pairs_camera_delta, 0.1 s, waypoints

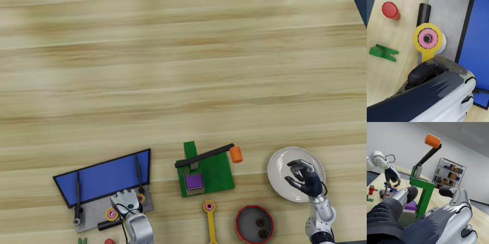R 289 136 825, -96 -23 -19, 21 -97 9, 27, tips 12 75 136, 13 114 135, -1 78 86, -15 79 84, -29 84 78. L -162 250 915, -12 42 90, -46 -83 33, 15, tips -4 85 130, -7 113 131, 4 82 83, 18 84 81, 32 88 73. Camera 1030, -2 -43 -90

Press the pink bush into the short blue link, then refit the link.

R: position x=+0 y=+0 z=+0 rotation rx=-0.4 ry=+0.3 rz=+0.2 grip=+3 thumb thumb_x=+0 thumb_y=+1 thumb_z=+0 index index_x=+0 index_y=-1 index_z=+0 | L: position x=+3 y=+4 z=+5 rotation rx=-0.3 ry=+1.9 rz=+2.0 grip=-15 thumb thumb_x=+0 thumb_y=+0 thumb_z=+0 index index_x=+0 index_y=+0 index_z=+0
